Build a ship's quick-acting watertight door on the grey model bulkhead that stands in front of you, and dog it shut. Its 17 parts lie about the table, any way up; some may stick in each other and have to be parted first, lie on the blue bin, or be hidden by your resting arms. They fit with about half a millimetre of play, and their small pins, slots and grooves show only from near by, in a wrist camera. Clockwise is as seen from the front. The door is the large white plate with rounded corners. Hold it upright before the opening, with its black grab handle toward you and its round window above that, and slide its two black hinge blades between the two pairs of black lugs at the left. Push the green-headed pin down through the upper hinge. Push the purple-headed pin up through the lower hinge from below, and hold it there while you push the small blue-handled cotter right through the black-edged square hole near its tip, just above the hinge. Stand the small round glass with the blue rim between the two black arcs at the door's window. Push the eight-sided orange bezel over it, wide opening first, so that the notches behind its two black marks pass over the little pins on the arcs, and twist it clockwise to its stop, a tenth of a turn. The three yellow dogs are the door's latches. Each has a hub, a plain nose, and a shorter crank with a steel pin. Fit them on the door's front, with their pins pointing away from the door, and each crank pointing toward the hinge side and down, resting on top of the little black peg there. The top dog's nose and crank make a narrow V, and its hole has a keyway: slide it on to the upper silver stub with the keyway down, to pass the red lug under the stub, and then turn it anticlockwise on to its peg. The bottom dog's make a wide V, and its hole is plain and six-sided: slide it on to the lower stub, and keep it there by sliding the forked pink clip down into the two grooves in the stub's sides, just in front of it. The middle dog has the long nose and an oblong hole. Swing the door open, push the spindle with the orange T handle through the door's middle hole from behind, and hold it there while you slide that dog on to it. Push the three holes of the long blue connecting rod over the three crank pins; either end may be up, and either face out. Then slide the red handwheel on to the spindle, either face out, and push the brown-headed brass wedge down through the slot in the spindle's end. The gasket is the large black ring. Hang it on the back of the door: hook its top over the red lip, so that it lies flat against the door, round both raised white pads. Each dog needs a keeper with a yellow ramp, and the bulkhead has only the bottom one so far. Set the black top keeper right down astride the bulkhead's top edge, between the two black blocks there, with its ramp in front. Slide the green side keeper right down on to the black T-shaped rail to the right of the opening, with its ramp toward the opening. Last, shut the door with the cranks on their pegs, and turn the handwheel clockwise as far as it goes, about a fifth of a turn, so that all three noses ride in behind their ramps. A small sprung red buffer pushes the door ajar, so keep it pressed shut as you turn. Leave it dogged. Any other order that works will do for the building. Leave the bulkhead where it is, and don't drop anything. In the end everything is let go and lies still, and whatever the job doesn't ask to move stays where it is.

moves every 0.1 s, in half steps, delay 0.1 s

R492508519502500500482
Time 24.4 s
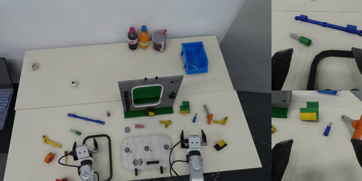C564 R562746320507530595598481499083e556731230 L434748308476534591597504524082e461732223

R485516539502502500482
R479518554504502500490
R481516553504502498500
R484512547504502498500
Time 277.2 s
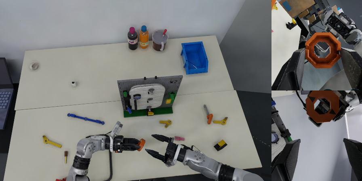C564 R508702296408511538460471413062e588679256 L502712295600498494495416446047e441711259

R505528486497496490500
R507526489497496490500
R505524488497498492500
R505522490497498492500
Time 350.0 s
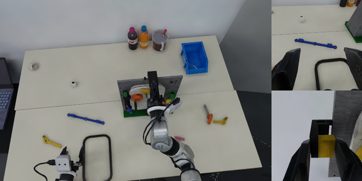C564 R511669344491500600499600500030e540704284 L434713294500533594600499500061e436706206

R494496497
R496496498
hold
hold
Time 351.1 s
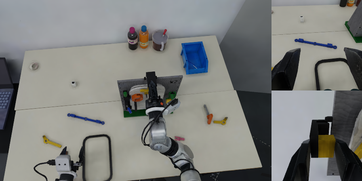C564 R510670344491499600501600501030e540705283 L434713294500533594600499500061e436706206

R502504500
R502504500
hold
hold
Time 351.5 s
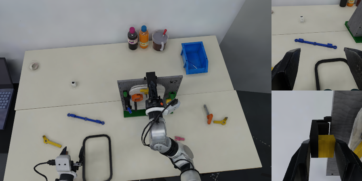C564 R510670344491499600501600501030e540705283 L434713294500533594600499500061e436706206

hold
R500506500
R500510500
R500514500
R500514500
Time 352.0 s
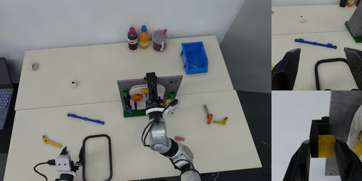C564 R510672344491499600501600501030e540706283 L434713294500533594600499500061e436706206

R500508500
R500504500
R500504500
R500504500
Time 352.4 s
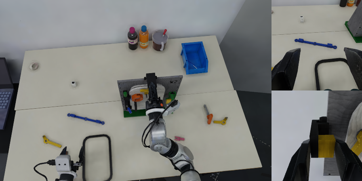C564 R510672344491498600501600502030e540707282 L434713294500533594600499500061e436706206

R500504500
R500504500
R500504500
R500504500
R500504500
R500504500
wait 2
R500508500
R500514500
R500520500498502502490
R500520500
R502518500494502501490
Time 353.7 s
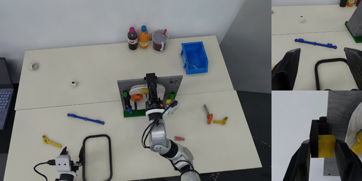C564 R510673344491495599501600505030e540708282 L434713294500533594600499500061e436706206

R500518502494500499490
R500518502492500499490
R500518502492500499490
R500518502492500499490
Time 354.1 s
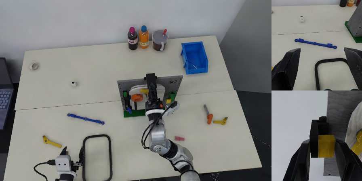C564 R510673344491495599501600505030e540708282 L434713294500533594600499500061e436706206

R500518502492500499490
R500518502492500499490
R500518502492500499490
R500518502492500499490
R500518502492500499490
R500518502492500499490
R500518502492500499490
R500518502492500499490
R500506502492500499490
R502494500492500499490
R502494500492500499490
hold
R502504502
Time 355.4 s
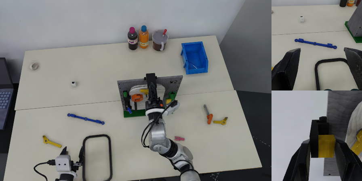C564 R510672344491499600501600502030e540707282 L434713294500533594600499500061e436706206

R502510502496500500490
R500512502
R500514502494500499490
R500512502494500499490
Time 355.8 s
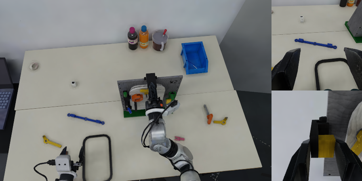C564 R510672344491498600501600502030e540707282 L434713294500533594600499500061e436706206

R500514502494500499490
R500512502494500499490
R500512502
R500512502494500499490
R502514502494500499490
R502512502494500499490
R500512502494500499490
R500512502494500499490
R502512502494500499490
R500512502494500499490
R500512502494500499490
R500512502494500499490
R502504500496500500490
R502496500498500500490
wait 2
R502502500
R502508500
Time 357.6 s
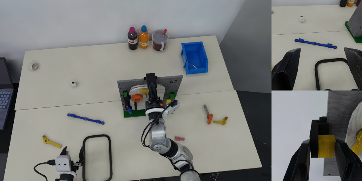C564 R510672344491499600501600501030e540707282 L434713294500533594600499500061e436706206

R502506500
R500506500496500502490
R500506500
R500508500
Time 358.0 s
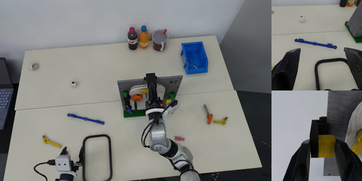C564 R510672344491499600501600502030e540707282 L434713294500533594600499500061e436706206

R500508502
R500508502
R500508502
R502508502
R502510502
R502510500
R500510502
R500510502
R500512502494500499490
R500516502492500499490
R500516502492500499490
R500516502494500499490
R500514502494500499490
R500514502494500499490
R500514502492500499490
R500514502494500499490
R500516502494500499490
R500514502494500499490
R500514502492500499490
R500516502492500499490
R500514502492500499490
R500514502494500499490
R500514502494500499490
R500506500496500500490
R500496498498500500490
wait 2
R500504500
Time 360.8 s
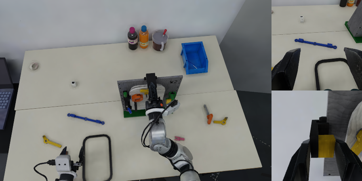C564 R510672344491499600501600501030e540707282 L434713294500533594600499500061e436706206

R498508500
R498508500
R498508502
R500506502
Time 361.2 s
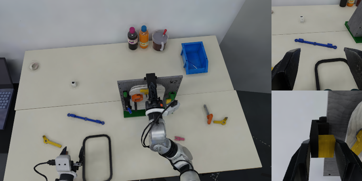C564 R510672344491499600501600501030e539707282 L434713294500533594600499500061e436706206

R502508504496500500490
R502508502
R502508502
R502508500
R502510498
R500510500
R498510500
R500510502494500499490
R500512502494500499490
R500514502492500499490
R500518504492500499490
R500518504492500499490
R500518504492500499490
R500518504492500499490
R500518502492500499490
R500518502492500499490
R500518504492500499490
R500518504492500499490
R500518502492500499490
R500518502492500499490
R500518504492500499490
R500518504492500499490
R500518504492500499490
R500518504492500499490
R500506502494500499490
R502496500498500500490
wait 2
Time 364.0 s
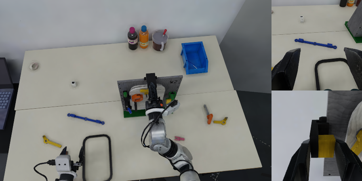C564 R510672344491499600501600501030e539707282 L434713294500533594600499500061e436706206

R500502502
R500506504498500500490
R502506502
R504508502
R504508500
R502508498
R500508498
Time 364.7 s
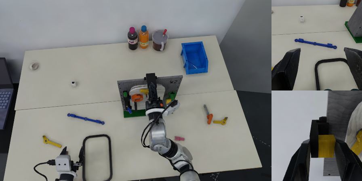C564 R510672344491499600501600501030e539707282 L434713294500533594600499500061e436706206

R500508498
R498508500494502499490
R498508502
R500510504
R500510504
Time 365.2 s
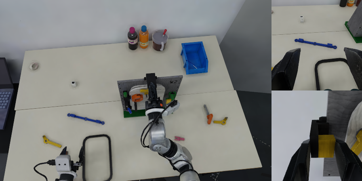C564 R510672344492499600502600501030e539707282 L434713294500533594600499500061e436706206

R500510502
R500512502
R500516502492500499490
R500520504492498499490
R500520504492498499490
R500520504492500499490
R502518504492500499490
R502518504492500499490
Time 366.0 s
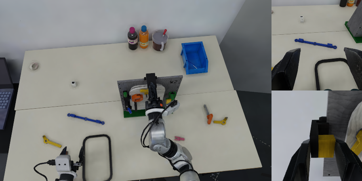C564 R510672344491499600502600501030e539707282 L434713294500533594600499500061e436706206

R500520504492500501490
R502520504492500499490
R502518504492500499490
R500520504490500499490
R500520504492500499490
R500520504490500499490
R500520504490500499490
R500520504490500499490
R500520504492500499490
R500508502496500500490
R500496500500500500490
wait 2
R502504500498500500490
R504508500
R502508500
R500508498496500500490
R498508498
R498508500
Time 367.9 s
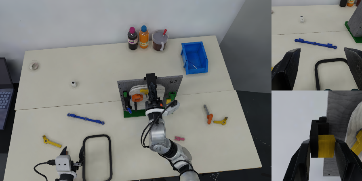C564 R510672344491498600502600502030e539707282 L434713294500533594600499500061e436706206

R498508502
R497508506
R499510506
R501510506
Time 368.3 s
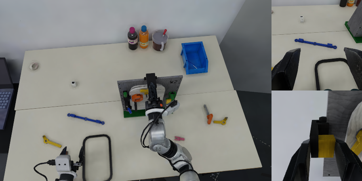C564 R510673344492499600502600501030e539707282 L434713294500533594600499500061e436706206

R504508502
R504502500
R502504500498500500490
R500500502
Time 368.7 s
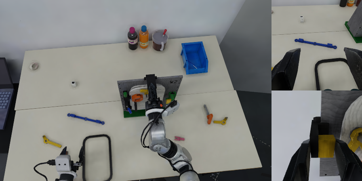C564 R510675344491502600502600498030e539708282 L434713294500533594600499500061e436706206

R500506502496500500490
R500510504
R500508504
R500508504
R500510504
R500508504
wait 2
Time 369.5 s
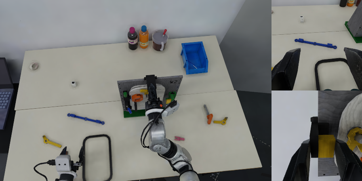C564 R510676344491503600501600497030e539708281 L434713294500533594600499500061e436706206

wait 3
R502504500504500500490
R502510498508500501490
R502512498506500501490
R502510500
R500506500
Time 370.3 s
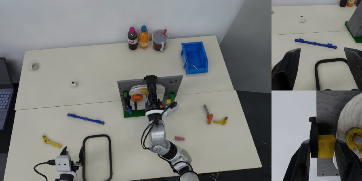C564 R510676344491499600501600501030e539710280 L434713294500533594600499500061e436706206

R500506500
R500506500
R500506500
R500506500
R500506500
R500504500
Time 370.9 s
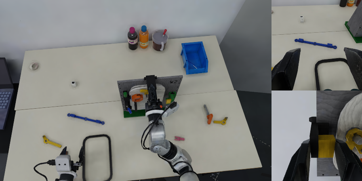C564 R510676344491499600501600501030e539710280 L434713294500533594600499500061e436706206

hold
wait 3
R500502500500500500517
R502500500500500500517
R500496500502500500512
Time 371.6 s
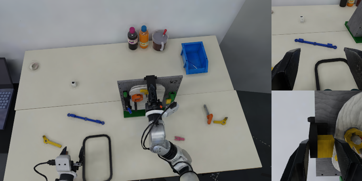C564 R510678344491501600501600499039e539710280 L434713294500533594600499500061e436706206

R500488500
R501488486
R502488474
R503488466
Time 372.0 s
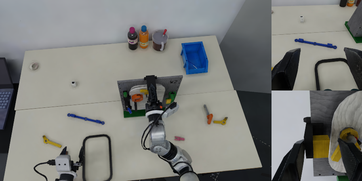C564 R510679342491502600501600498045e540711280 L434713294500533594600499500061e436706206

R502488476
R502488480
R502490482
R502490480
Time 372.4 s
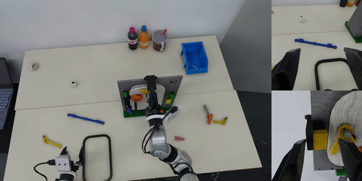C564 R511678339491502600501600498045e540712279 L434713294500533594600499500061e436706206

R502490480
R502490480
R502490482
R501490488
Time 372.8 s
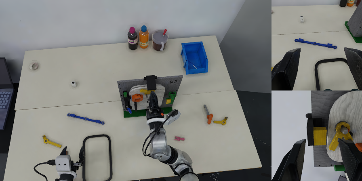C564 R511678336491502600501600498045e540713278 L434713294500533594600499500061e436706206

R501490492
R500492496
R498492496
R498492498
